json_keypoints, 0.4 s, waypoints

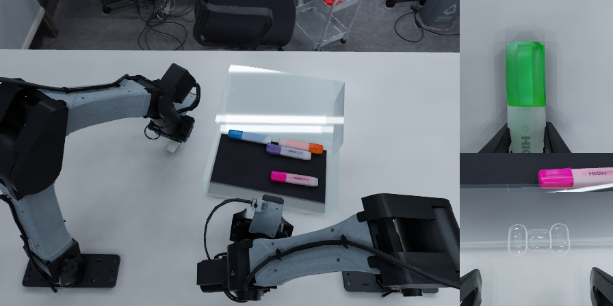R 115 -72 44, 77 -16 -62, -19 -98 1, 79. L 352 145 19, 25 -7 -97, -35 -94 -2, 24. Camera -80 3 712, 48 0 -88, 1 -100 1
{"right": {"points": [22.6, -53.0, 118.4, 124.3, -23.3, 43.6, 105.5, -120.2, 44.6]}, "left": {"points": [322.2, 153.4, 134.8, 344.5, 124.2, 18.5, 360.0, 165.3, 19.5]}}

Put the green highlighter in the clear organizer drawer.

{"right": {"points": [22.6, -53.0, 118.6, 124.5, -22.5, 43.7, 105.5, -120.7, 44.7]}, "left": {"points": [276.7, 165.3, 237.4, 297.0, 130.9, 123.8, 311.6, 144.6, 124.0]}}
